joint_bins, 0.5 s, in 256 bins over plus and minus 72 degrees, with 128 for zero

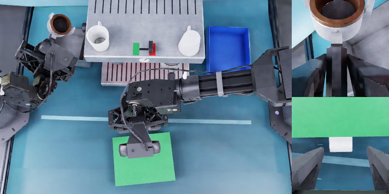R joints 2 34 -12 14 69 -99, -59 28 53, -21 -2 -98, -10 99 0, 47. L joints -3 -4 64 72 73 -107, 180 292 107, 92 6 -40, -22 -75 -62, 20. Camera -173 -2 801, 27 1 -96, 2 -100 -1

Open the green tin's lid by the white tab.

128 128 128 128 128 128 85 124 143 134 137 137 165 0
